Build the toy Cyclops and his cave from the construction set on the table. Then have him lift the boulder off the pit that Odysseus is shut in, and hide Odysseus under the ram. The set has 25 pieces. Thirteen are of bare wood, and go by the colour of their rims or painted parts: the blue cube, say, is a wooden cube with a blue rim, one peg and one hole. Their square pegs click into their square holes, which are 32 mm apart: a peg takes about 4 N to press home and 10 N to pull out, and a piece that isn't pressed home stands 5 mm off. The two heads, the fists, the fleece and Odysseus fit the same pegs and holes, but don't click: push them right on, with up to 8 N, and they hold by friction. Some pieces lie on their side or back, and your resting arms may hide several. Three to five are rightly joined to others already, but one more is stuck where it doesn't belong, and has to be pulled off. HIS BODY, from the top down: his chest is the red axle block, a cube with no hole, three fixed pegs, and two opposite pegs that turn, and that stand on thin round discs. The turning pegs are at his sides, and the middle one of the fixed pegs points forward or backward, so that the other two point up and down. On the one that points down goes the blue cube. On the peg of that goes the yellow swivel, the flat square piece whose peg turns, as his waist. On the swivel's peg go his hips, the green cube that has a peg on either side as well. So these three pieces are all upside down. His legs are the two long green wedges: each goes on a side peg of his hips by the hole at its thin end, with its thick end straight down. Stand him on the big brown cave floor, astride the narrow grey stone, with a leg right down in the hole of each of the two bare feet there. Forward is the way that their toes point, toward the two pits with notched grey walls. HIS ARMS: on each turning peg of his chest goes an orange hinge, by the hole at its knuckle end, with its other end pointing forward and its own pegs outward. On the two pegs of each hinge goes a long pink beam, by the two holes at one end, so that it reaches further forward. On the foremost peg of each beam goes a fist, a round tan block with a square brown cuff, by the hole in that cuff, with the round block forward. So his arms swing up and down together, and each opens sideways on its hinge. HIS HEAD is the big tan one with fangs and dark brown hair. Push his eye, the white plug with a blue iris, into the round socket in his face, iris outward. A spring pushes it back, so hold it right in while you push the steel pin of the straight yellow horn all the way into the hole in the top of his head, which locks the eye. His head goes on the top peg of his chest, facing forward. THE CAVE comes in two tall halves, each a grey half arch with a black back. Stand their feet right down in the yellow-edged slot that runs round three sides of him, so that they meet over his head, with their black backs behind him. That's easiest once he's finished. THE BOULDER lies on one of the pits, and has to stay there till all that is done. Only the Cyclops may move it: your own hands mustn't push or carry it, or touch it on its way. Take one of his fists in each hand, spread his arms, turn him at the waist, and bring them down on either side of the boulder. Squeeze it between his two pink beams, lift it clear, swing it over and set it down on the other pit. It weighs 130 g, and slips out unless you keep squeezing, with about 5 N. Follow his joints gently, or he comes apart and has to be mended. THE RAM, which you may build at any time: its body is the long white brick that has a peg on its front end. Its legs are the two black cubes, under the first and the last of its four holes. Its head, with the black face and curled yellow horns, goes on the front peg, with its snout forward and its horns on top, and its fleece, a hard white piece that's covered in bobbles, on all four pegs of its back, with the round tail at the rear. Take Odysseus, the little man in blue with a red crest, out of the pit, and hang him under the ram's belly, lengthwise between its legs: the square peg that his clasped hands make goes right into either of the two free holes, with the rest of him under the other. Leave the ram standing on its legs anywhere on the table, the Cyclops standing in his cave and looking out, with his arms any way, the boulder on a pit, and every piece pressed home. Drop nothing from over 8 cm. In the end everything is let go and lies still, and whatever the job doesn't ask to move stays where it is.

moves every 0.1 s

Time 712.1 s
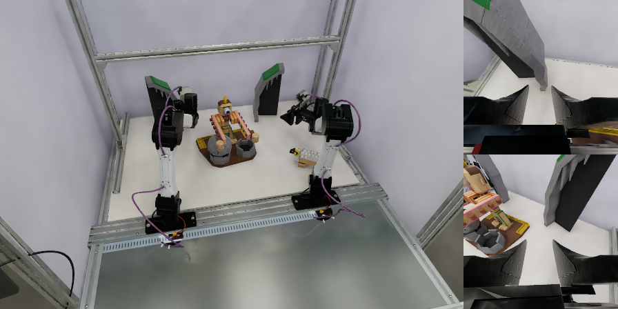C543 R562707544425505566567501575055 L433710556456524587590509543049

R505507497498503498500
R505507497498503498500
R505507497498503499500 L500502499
R505508497498503499500 L500503499
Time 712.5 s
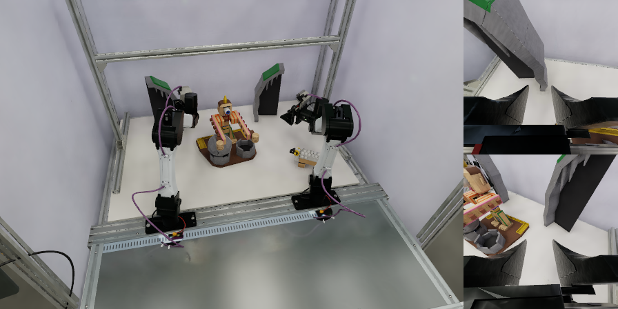C543 R562706544426505566567500575055 L433710556456523587590509543049

R505508497498503499500 L500503499
R505508497498503499500 L500503499
R505508497498503499500 L500503499
R505508497498503499500 L497504505500501500500
R505508497498503499500 L494504511
R504507498498503499500 L491504516
R503504499 L490502518501502501500
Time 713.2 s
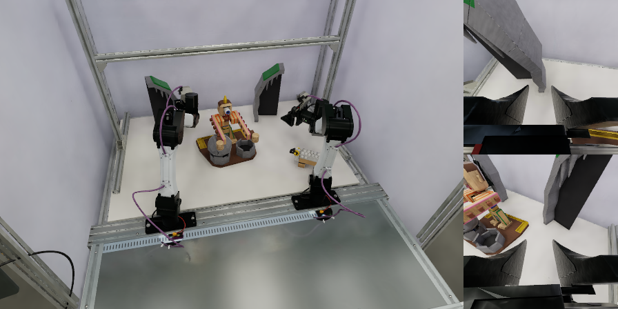C543 R563708543427506568568500573055 L433712559456523587590509543049

R502502500 L489500513
R501502499 L487500511
R500503499 L488500511
R500503499 L489499512
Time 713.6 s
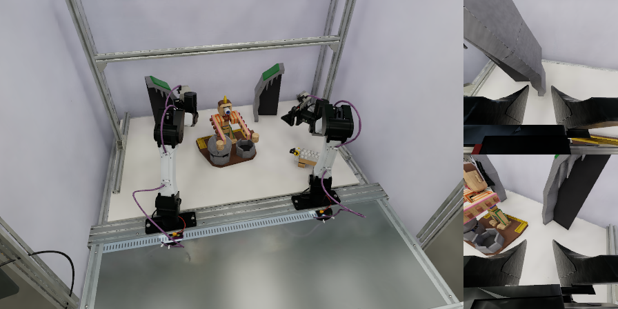C543 R564708543427506568569500573055 L432712562456523587590508543049

R500503499 L490499509
R500503499 L490500508
R500503499 L490500508
R500503499 L489500510
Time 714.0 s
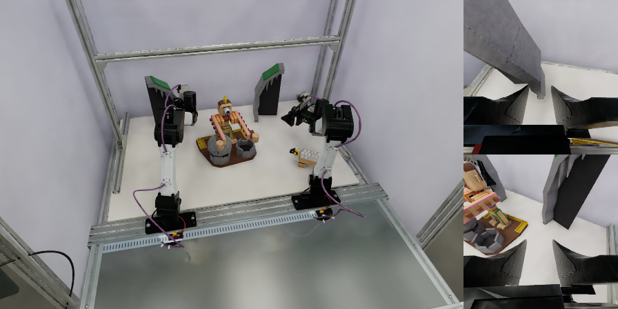C543 R564708543428507569569500573055 L431713565456523587590507543049

R500502499 L488502510
L489502507
L491501504
L492500501
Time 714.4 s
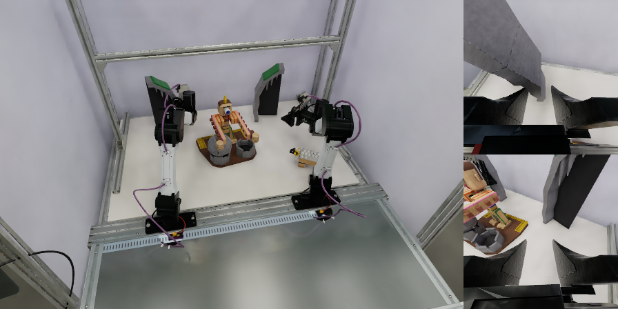C543 R564708543428507569569501573055 L430713566456523587590507543049

L493499501
L493500501
L493499501
L493500501
L493499501
L493500501
L493499501
L493499501
L493500501
L493500501
L493499501
L493499501
L493500501
L493499501
L493500501
L493499501
L493500501
L493499501
L493499501
L493499501
L493499501
L493500501
L493499501
L495499501
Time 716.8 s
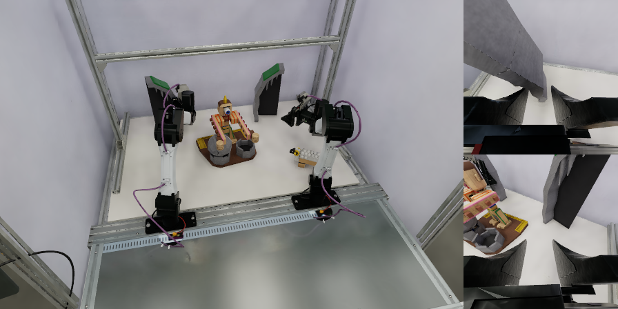C543 R564708543428507569569501573055 L429713566457523587590508543049

L498499501
L499500500
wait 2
L497502501499500500500
L496504502498501499500
L496504502
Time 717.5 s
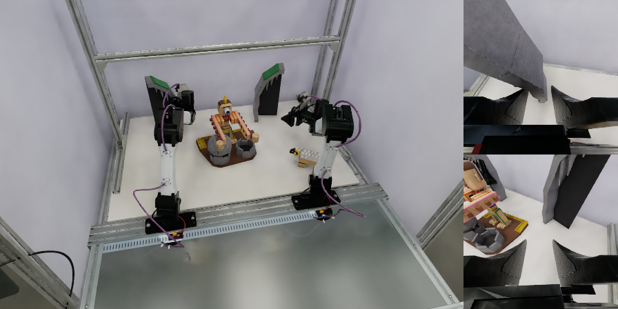C543 R564708543428507569569501573055 L428713567457523587590508542049

L496504501
L497504500
L499504500
L499503500
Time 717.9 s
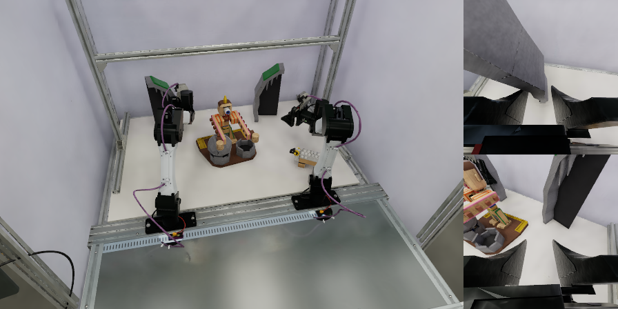C543 R564708543428507569569501573055 L428713567458524587591508542049

L499503500
L499503500
L499503500
L499502500
L499502500
L499502500
hold
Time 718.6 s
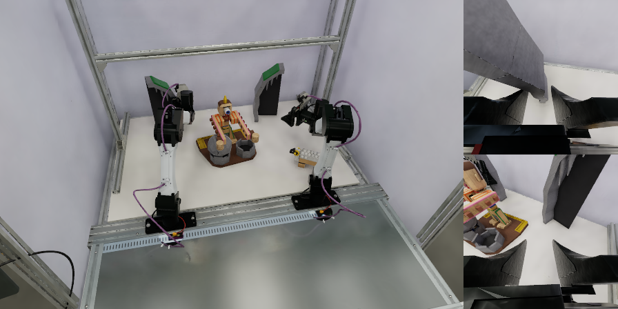C543 R564708543428507569569501573055 L428714567458524587591509541049

hold
L498500500500500500460
L498500500500500499460
L499500500500500499463
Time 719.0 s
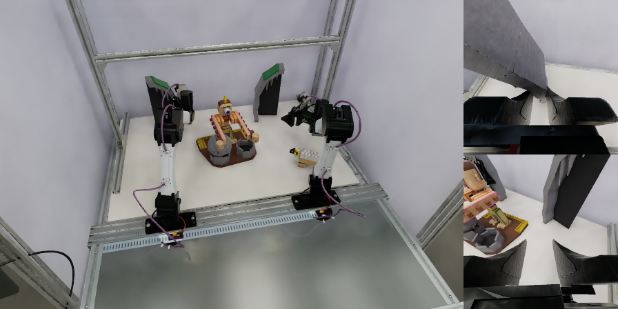C543 R564708543428507569569501573055 L428714567458524587591509541024

L499500500500500500477
L499500500500499500477
L499500500500499500477
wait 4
L500494500
L500488500
L506480493500501500490
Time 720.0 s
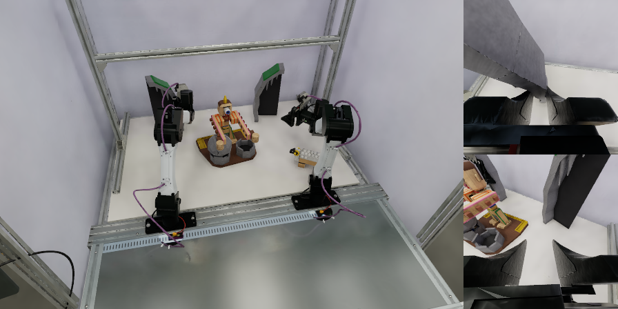C543 R564708543428507569569501573055 L428714567458525587591509541024

L512472486
L521462476502504500490
L527453467502506500490
L536440458505510500490
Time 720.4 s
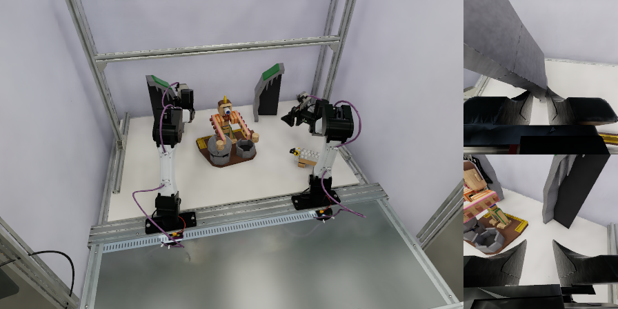C543 R564708543428507569569501573055 L430711561460530587592512539024

L531444470507508499490
L533441467507510499490
L533443463506511499490
L537446452503513500490
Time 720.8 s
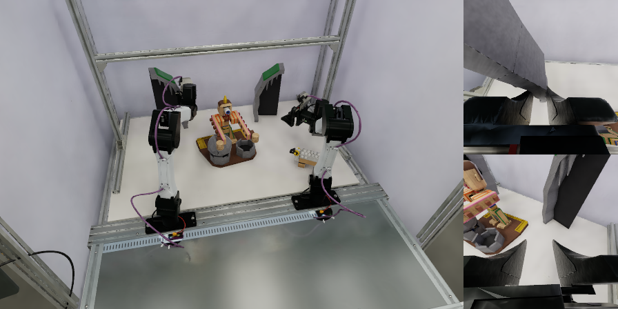C543 R564708543428507569569501573055 L438697552467527590594509532024

L541440447503515500490
L541435446504517500490
L538439446503517501490
L536447445501516502490
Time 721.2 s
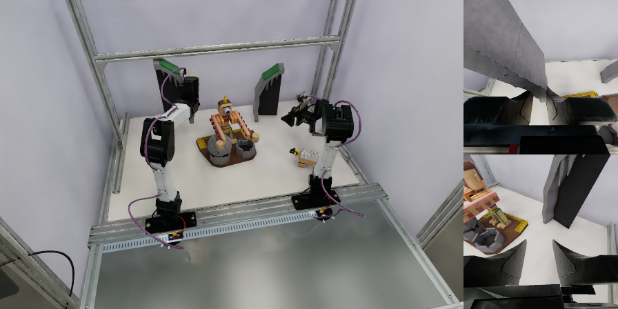C543 R564708543428507569569501573055 L450679538481525595598507518024

L539454446500516502490
L541451447501516503490
L545438448505516502490
L531440463508512501490
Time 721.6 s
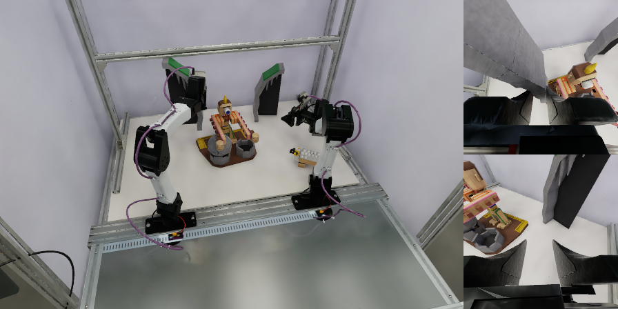C543 R564708543428507569569501573055 L462676524495536593600508502025

L532429466512512500490
L519434478515508500490
L524429478517508499490
L528425478518508499490
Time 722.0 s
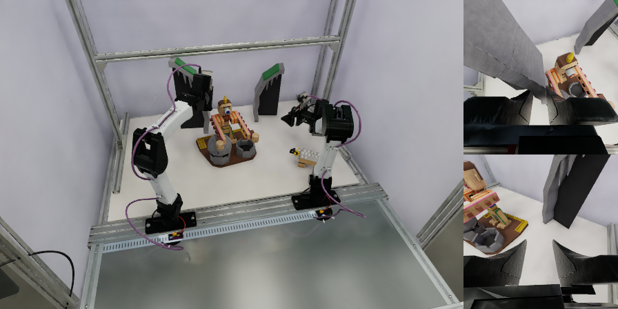C543 R564708543428507569569501573055 L470673517502541591600508494025

L521427483519506499490
L523425481519506498490
L510451485513502498490
L517464484509502499490
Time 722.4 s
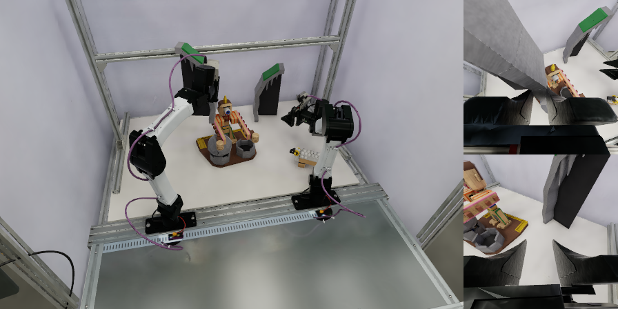C543 R564708543428507569569501573055 L478657513509529595599508488024

L526470481506504500490
L535467478505506500490
L527471484505505499490
L526477488504504499490
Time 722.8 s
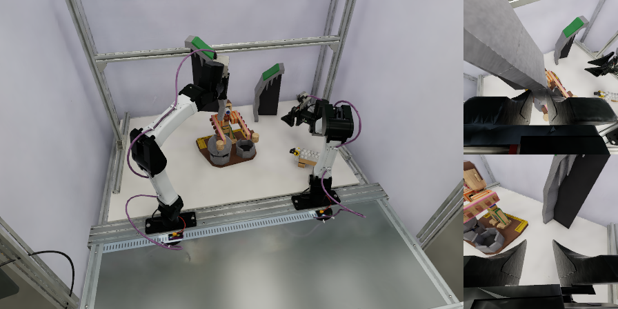C543 R564708543428507569569501573055 L489650508517526595598508480024

L528483489503504500490
L537481487502505500490
L532482488503505499490
L531484489503506498490
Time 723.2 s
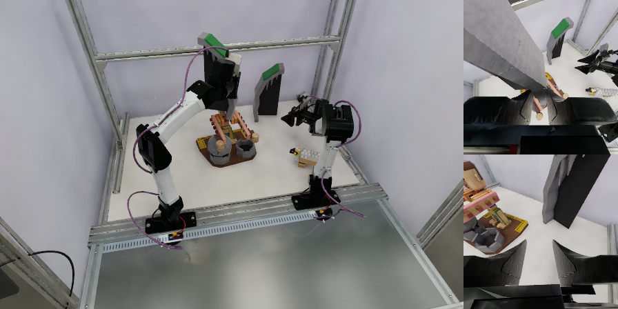C543 R564708543428507569569501573055 L500647505523527593596510473024

L530487492503507498490
L538485492503509497490
L533486493503508497490
L536491494503510497490
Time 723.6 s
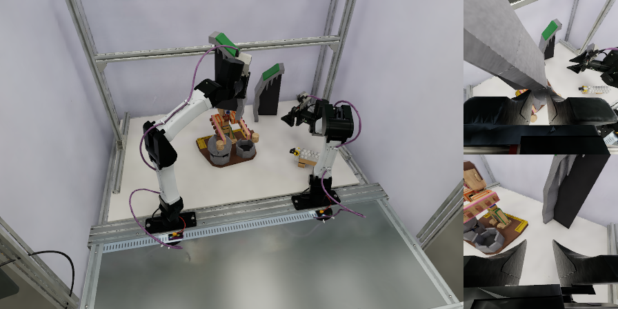C543 R564708543428507569569501573055 L510647505529528591594510467024

L538495498503513497490
L545495500504516497490
L539491499505514496490
L539492505506514495490
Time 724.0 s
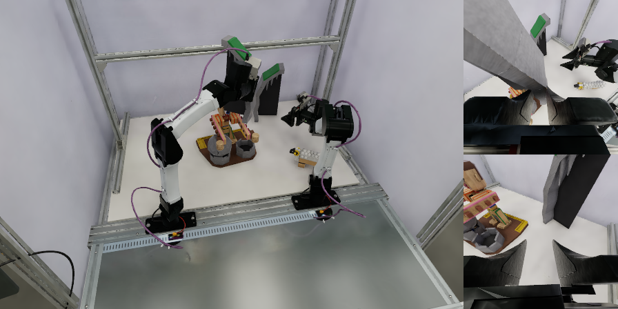C543 R564708543428507569569501573055 L519653506538532587590511457024

L537492511507514494490
L539494518508515493490
L531491514507513494490
L522492522507509494490
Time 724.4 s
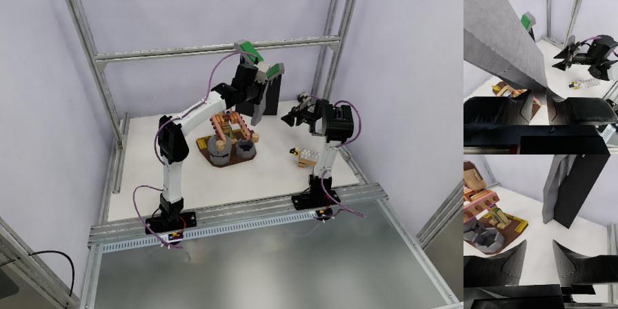C543 R564708543428507569569501573055 L529659510547533582584510447024

L515492528508505494490
L515492536509504493490
L512487528509503493490
L509488529509501493490
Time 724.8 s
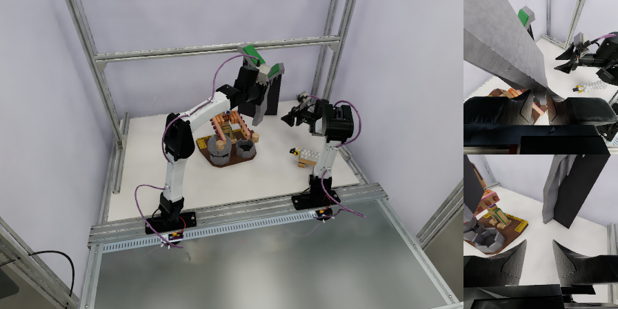C543 R564708543428507569569501573055 L531666520548534581584510446024

L506487530509499493490
L504487537510498492490
L502485532509498493490
L495491538508494493490
